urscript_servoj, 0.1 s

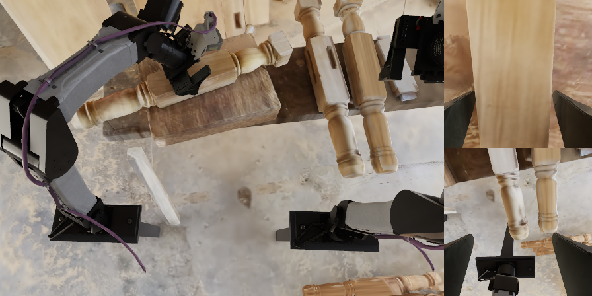R joints -12 85 111 -87 -6 -9, 272 -356 326, 49 0 -87, -2 -100 -1, 87. L joints -26 106 89 -46 22 35, 363 82 141, 21 -52 -83, -92 -39 2, 87. Camera -44 -12 815, 30 0 -95, 3 -100 1
servoj([-0.2105, 1.4834, 1.9342, -1.5263, -0.1031, -0.1586]) # right
rq_move(0) # right
servoj([-0.4619, 1.8579, 1.5491, -0.8015, 0.3783, 0.6106]) # left
rq_move(0) # left

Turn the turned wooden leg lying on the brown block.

servoj([-0.4622, 1.8438, 1.5464, -0.8040, 0.3725, 0.6028]) # left
